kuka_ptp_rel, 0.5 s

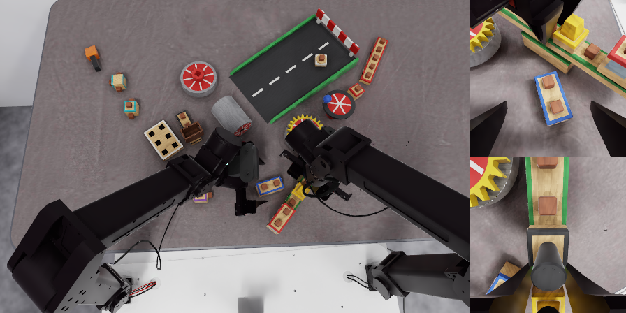R joints 35 92 60 -57 1 76, 223 -150 53, 1 -1 -100, -66 -75 0, 31. L joints -44 101 55 -9 31 38, 229 -40 52, -2 -72 -70, -100 2 1, 91. Camera 76 32 765, 30 -1 -95, -5 -100 0

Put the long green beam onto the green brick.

R: PTP_REL {A1 -0.02, A2 1.31, A3 -1.32, A4 0.80, A5 -0.19, A6 -0.04}
R: GRIP(0.0)
L: GRIP(91.5)
